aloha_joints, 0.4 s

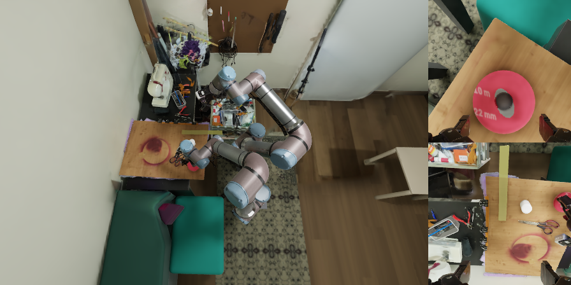R joints 44 -126 110 -95 -70 -42, 378 -276 425, 49 0 -87, -1 100 -1, 88. L joints 48 -77 117 -130 -89 17, 454 -23 63, 0 0 -100, 86 51 0, 87. Camera 284 394 1450, 1 -38 -93, -100 -2 0
[0.832, -1.346, 2.050, -2.269, -1.562, 0.305, 1.00, 0.773, -2.196, 1.919, -1.659, -1.219, -0.735, 1.00]

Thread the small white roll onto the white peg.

[0.889, -1.620, 2.105, -2.150, -1.527, 0.139, 1.00, 0.773, -2.196, 1.919, -1.659, -1.219, -0.735, 1.00]
